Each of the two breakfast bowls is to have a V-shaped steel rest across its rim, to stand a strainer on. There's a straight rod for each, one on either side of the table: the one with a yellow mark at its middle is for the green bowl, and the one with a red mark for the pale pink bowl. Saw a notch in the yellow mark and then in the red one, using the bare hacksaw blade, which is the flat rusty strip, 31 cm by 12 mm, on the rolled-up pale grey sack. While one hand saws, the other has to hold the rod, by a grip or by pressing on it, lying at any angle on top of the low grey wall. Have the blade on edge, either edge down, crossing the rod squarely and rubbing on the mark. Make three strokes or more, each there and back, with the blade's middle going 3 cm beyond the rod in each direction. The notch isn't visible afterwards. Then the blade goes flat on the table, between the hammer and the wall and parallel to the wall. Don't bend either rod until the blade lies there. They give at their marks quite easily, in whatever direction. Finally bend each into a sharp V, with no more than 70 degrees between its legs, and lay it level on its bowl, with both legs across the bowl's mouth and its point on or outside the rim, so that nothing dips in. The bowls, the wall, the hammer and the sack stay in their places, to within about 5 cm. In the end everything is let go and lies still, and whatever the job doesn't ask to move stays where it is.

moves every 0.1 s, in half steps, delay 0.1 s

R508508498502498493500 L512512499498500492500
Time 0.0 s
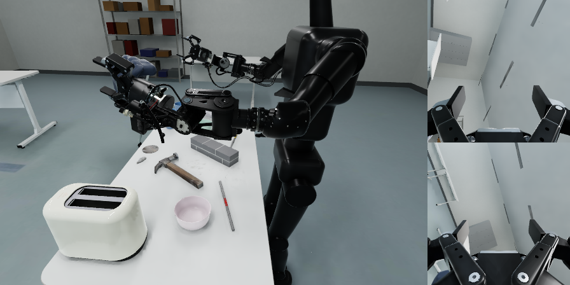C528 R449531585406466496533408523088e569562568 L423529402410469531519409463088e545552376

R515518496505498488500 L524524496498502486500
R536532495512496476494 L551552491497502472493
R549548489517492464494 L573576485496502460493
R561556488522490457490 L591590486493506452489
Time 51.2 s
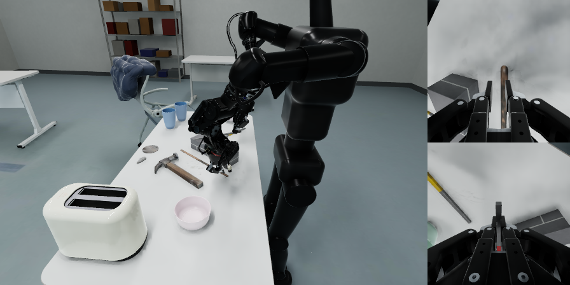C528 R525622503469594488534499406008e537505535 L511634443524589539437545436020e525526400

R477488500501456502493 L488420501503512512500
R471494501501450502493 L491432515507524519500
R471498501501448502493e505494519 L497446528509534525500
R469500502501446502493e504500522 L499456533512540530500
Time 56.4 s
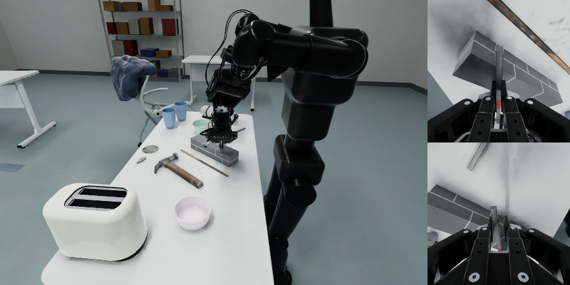C528 R511622500493593464598500481018e537506541 L508620465503589546400501504008e525513402

R502500491499530498500 L478500502501466502493
R497500490499530498500 L480500503500468500493
R497500488499530498500e502508514 L481500505500468500493
R496500486498530499500e502510514 L479500506501468502493
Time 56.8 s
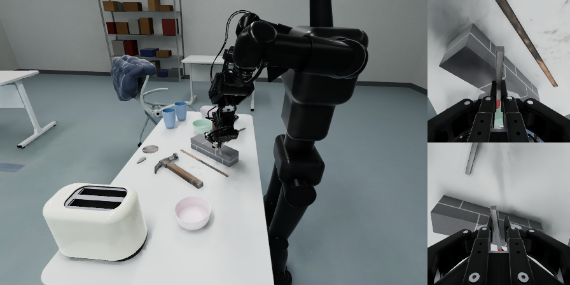C528 R509622499484593467591501459018e538506542 L505620466492589546402501480008e525514401

R497500482497530497500 L479500508500468500493
R495502483499530498500 L480500510500468500493
R495502481499530498500 L478502510499468502493e498522499
R496502478499530496500 L480502511500470500493e498524501
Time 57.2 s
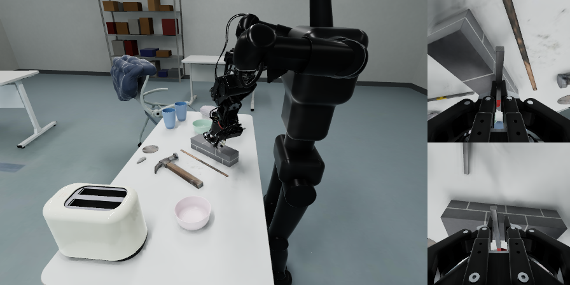C528 R506621497476593472578501438018e537508543 L500620467481589542410501457008e525516401

R493502475498528499500 L481502513502468499493
R491502473498528499500 L477500514501468502493
R488500472499530498500 L476500517501468502493
R486500471499530498500 L474500519501468502493
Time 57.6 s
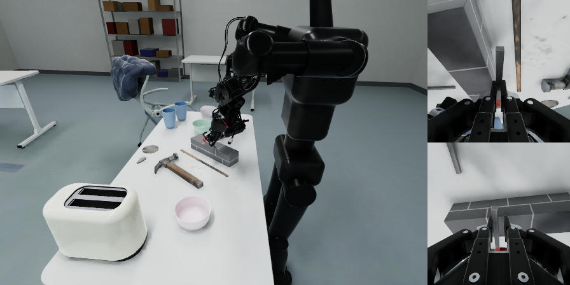C528 R503622494471593478561500421018e536510541 L497620469472589536422501437008e524520403

R488500472498522499500e494524493 L479500516501476502493
R492502477498514501500e496522499 L485498512500482500493
R498500484498508499500 L492498508502490499493
R503500489 L496498507
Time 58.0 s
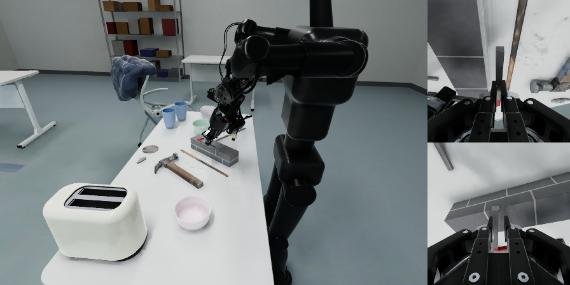C528 R500622490468593482549500413018e535513539 L493620471466589530433500425008e524522406

R504500493 L500498506
R504500493 L500498506
R504500493 L499498504
R504500493 L499498504
R505500495 L499498504
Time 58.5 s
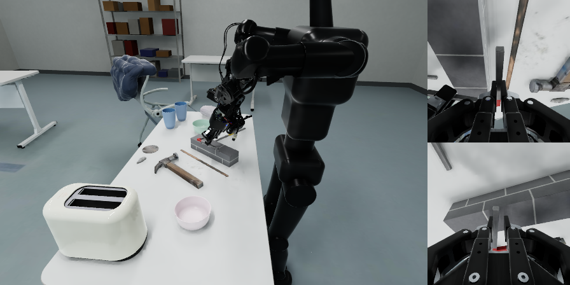C528 R500622490468593482548500412018e535514538 L493620471466589531434500425008e524522406

R503500495
R503500497
hold
hold
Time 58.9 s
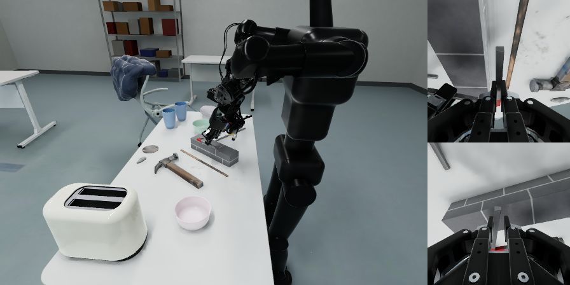C528 R500622489468593482548500412018e535513538 L493620472466589531434501425008e524522406

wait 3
R499488504500500500508
R498476509500500500508
R504454514500500500505 L499502496
R509440518 L500504494
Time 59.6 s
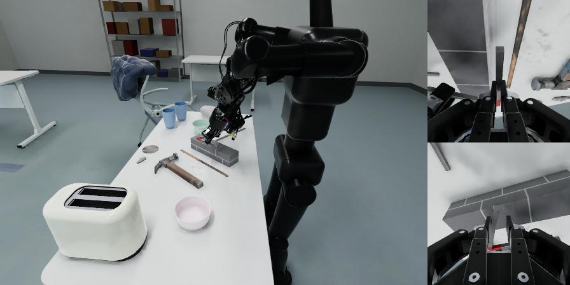C528 R502618489470593481549498413026e536511540 L493620473466588532434501425008e524522406

R521460546501498504500 L499504480
R533484570501494504500 L497504466498498501493
R549504599502494501500 L495502433498492499493e506482461
R556510609502492501500 L494502408499488498493e513476441
